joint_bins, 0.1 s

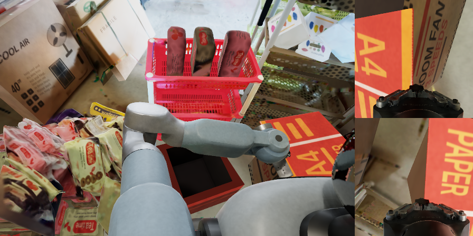R joints 67 27 -145 70 -94 28 43, 418 -566 487, 10 18 -98, -35 93 14, 0. L joints -5 -82 67 -100 35 20 52, 334 -257 479, 23 -53 -81, -12 81 -57, 0. Camera -2 201 1227, 58 -7 -81, -4 -100 6

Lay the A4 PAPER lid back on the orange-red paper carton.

127 128 128 128 128 128 128 0 131 128 127 129 130 127 129 0
